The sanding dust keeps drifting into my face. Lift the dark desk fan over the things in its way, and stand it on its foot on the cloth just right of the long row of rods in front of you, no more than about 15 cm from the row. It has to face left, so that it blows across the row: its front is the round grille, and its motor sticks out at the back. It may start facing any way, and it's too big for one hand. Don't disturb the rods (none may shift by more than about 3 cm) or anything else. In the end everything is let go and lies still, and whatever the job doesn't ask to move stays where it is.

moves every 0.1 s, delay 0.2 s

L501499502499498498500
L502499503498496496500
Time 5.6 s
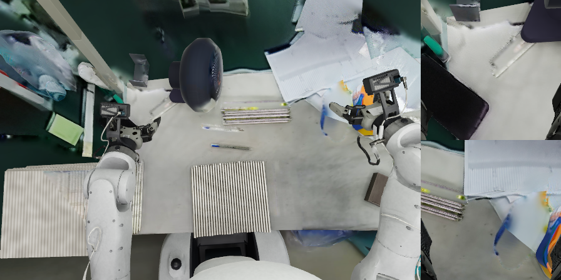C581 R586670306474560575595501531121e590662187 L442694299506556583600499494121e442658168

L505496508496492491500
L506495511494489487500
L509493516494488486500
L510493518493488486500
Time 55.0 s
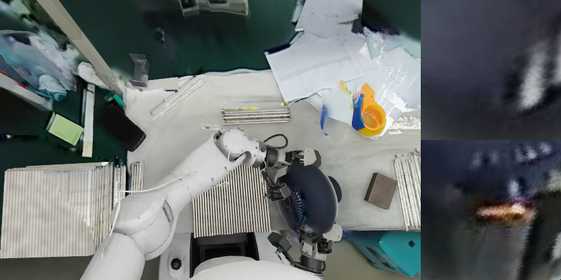C581 R573699227523501597527404495122e556627128 L569700259594523476472594483121e459643226

R509499484 L474498510
R516496481 L468494510
R512497486 L477495507
R515495490 L479491504
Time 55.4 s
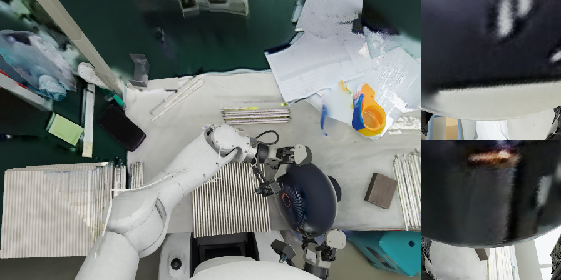C581 R576698221522501598528404495122e558625126 L560700262594523476472594483121e454642227

R522492491 L475484501
R522492492 L473486504
R519491495 L480485502
R517491497e501493497 L485483499
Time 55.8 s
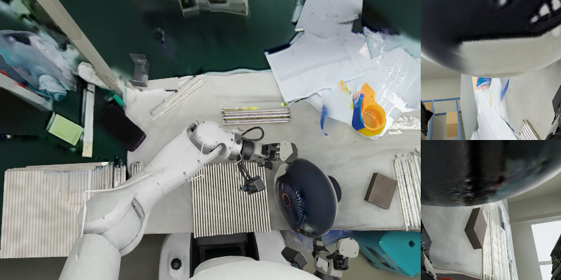C581 R584696218523502597527404495122e560622124 L550696263594524476472594483121e442642227

R516492498e497494498 L486484500
R515493498 L489488501
R511494498 L492490501
R512492499 L492487500
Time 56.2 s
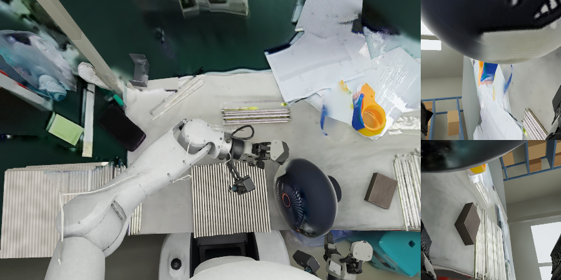C581 R590693217523502597527404495122e562620123 L544690263594523476472594483121e434641226

R515489499e498493497 L491482499
R510492499e495495499 L495487500
R505496499 L499495501
hold
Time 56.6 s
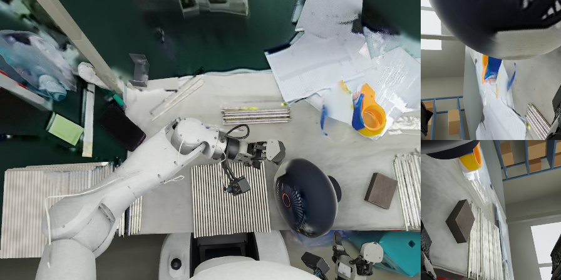C581 R594690217522501597527404495122e563618122 L541685262594523476472594483121e429640225

hold
hold
hold
hold
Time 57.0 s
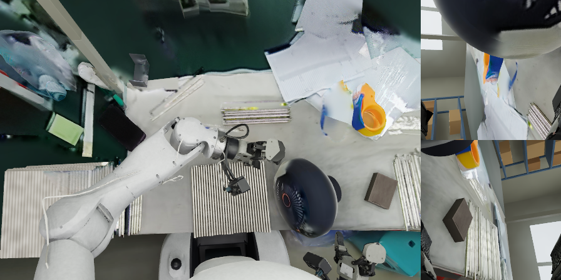C581 R594690217522502597527404495122e562618122 L541685262594523476472595483121e429640225

hold
hold
hold
hold
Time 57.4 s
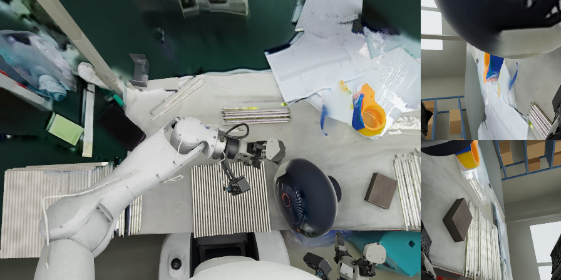C581 R594690217522502597527404495122e562618122 L542685262594523476472595483121e429640225

hold
hold
hold
hold
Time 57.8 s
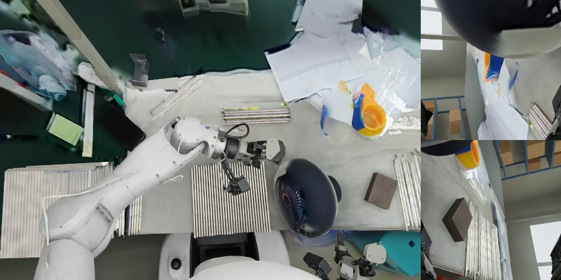C581 R594690217522502597527404495122e562618122 L542685262594523476472595483121e429640225

hold
hold
hold
hold
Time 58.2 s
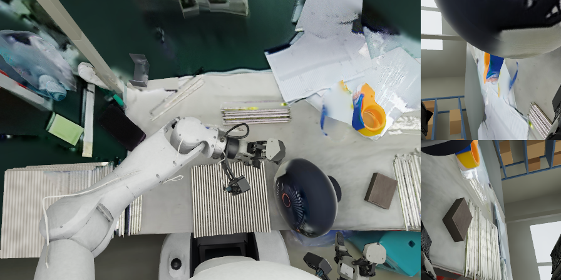C581 R594690217522502597527404495122e562618122 L542685262594523476472595483121e429640225

done
